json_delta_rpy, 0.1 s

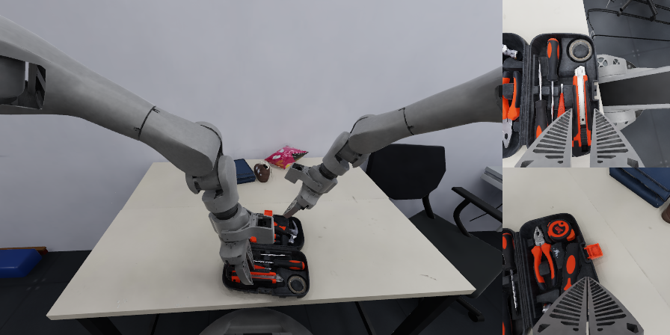R 423 -115 66, 19 38 -91, 90 -44 0, 0. L 201 24 66, -3 -20 -98, -99 13 0, 33. Base. Camera -117 27 615, 85 -2 -53, -2 -100 0

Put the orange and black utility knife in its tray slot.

{"left": {"position": {"x": -0.7, "y": -1.2, "z": -3.1}, "rotation": {"roll": 0.0, "pitch": 0.2, "yaw": 0.0}, "grip": 0.21}}
